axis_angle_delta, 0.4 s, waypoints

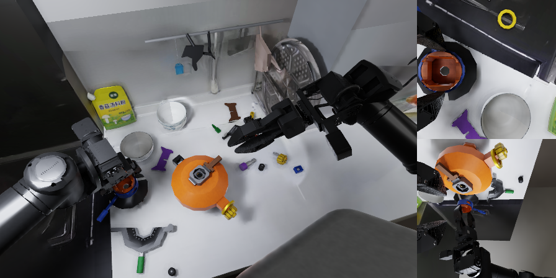R 417 -61 289, 1 87 -49, 0 49 87, 40. L 490 257 109, 24 11 -96, 41 -91 0, 66. Camera 143 81 766, 54 -15 -83, -26 -97 0

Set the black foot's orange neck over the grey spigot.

right position: 0.1 0.1 0.0; rotation: 0.31 0.87 -0.39 3.6; gripper: 2.9
left position: 0.1 -0.1 0.2; rotation: -0.55 -0.82 0.13 3.5; gripper: 2.4
